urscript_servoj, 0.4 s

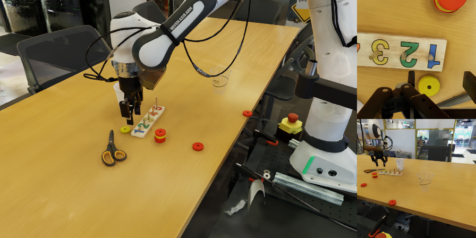R joints 2 23 20 -112 -11 134 11, 578 220 69, 0 0 -100, -29 96 0, 64. Camera 29 830 587, 43 -72 -54, -86 -52 0
servoj([0.0282, 0.4066, 0.3553, -1.9508, -0.1970, 2.3307, 0.1919])
rq_move(71)

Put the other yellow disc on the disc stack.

servoj([0.0345, 0.6070, 0.3489, -1.7775, -0.2813, 2.3417, -0.0117])
rq_move(70)
